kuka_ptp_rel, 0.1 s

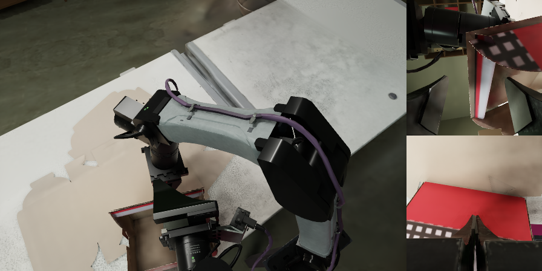R joints 27 114 87 -62 -13 42, 283 -20 78, -9 20 -98, -27 -95 -17, 0. L joints -70 72 27 29 -48 78, 242 -9 201, 92 -36 -18, -17 6 -98, 78. Camera 99 -1 685, 39 -25 -89, -54 -84 0

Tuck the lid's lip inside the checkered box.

L: PTP_REL {A1 0.11, A2 0.03, A3 -0.09, A4 0.24, A5 0.04, A6 0.04}
L: GRIP(77.8)
